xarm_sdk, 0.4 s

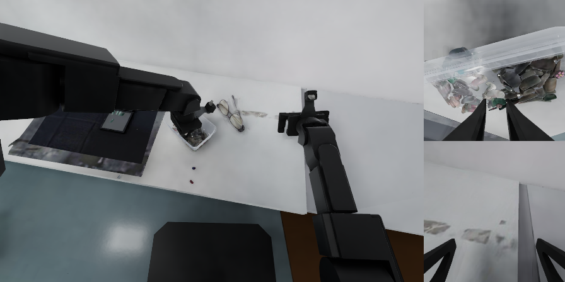R 601 -266 60, 82 -8 -56, -1 -99 14, 99. L 542 116 22, -10 14 -99, -84 -54 1, 25. Base. Camera 217 25 580, 47 -1 -88, 2 -100 2
right.set_servo_cartesian([600.7, -266.3, 59.9, 166.3, -54.8, 10.8])
right.set_gripper_position(840)
left.set_servo_cartesian([541.9, 116.2, 21.7, 179.5, 9.8, -57.7])
left.set_gripper_position(208)
base.move(0.0, 0.0, 0.0)

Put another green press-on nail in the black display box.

right.set_servo_cartesian([600.7, -266.1, 59.8, 166.4, -54.8, 10.7])
left.set_servo_cartesian([536.3, 111.9, 23.1, 179.1, 9.9, -58.2])
left.set_gripper_position(223)
